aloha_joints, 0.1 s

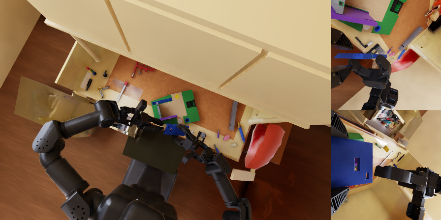R joints -36 -55 55 -111 -4 -12 25, 432 -6 140, 29 92 -28, 69 1 73, 86. L joints -98 66 -104 -111 111 34 -23, 419 68 180, 8 -89 -44, -67 -38 64, 30. Camera 413 46 1126, 11 4 -99, 38 -93 0
[-1.708, 1.153, -1.821, -1.935, 1.941, 0.597, -0.398, 0.31, -0.634, -0.960, 0.965, -1.935, -0.076, -0.211, 0.438, 0.91]

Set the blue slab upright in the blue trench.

[-1.701, 1.143, -1.825, -1.918, 1.931, 0.597, -0.418, 0.32, -0.634, -0.960, 0.965, -1.935, -0.076, -0.211, 0.438, 0.48]
